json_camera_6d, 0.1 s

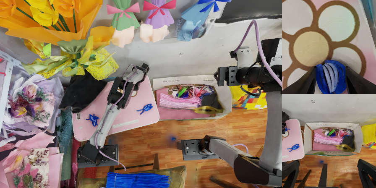R 345 -77 582, -2 -17 98, 100 -8 1, 90. L -82 -56 1080, -42 24 87, 4 -96 28, 43. Camera 1029, -1 -29 -96
{"right": {"position": [0.345, -0.077, 0.582], "rotation": [-0.082, -0.981, -0.174, 0.996, -0.085, 0.009], "gripper": 0.090}, "left": {"position": [-0.082, -0.056, 1.080], "rotation": [-0.906, -0.155, -0.394, 0.041, -0.958, 0.284], "gripper": 0.043}}

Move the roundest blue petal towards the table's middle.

{"right": {"position": [0.345, -0.077, 0.582], "rotation": [-0.082, -0.981, -0.174, 0.996, -0.085, 0.009], "gripper": 0.090}, "left": {"position": [-0.089, -0.056, 1.045], "rotation": [-0.904, -0.189, -0.384, 0.072, -0.952, 0.297], "gripper": 0.038}}
